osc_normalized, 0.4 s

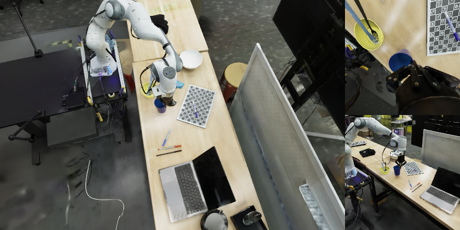R 552 314 106, -4 -6 -100, 71 70 -8, 3. Camera 1258 150 1371, -44 13 -89, 28 96 0

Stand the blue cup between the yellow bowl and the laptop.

[0.054, -0.033, -0.059, 0.000, 0.000, 0.000, 1.00]
